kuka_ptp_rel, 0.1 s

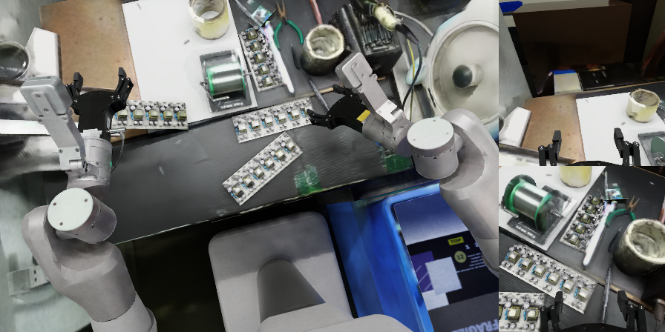R joints 5 37 -16 -120 39 62 -2, 454 -176 117, 65 32 -69, 48 -88 5, 70. L joints -10 16 -2 -117 -18 53 -1, 561 238 236, 95 -12 -29, -13 -99 -1, 70. Camera 266 38 773, 14 -3 -99, -25 -97 0

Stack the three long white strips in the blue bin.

R: PTP_REL {A1 4.21, A2 1.78, A3 -3.71, A4 1.87, A5 -0.57, A6 0.29, A7 3.58}
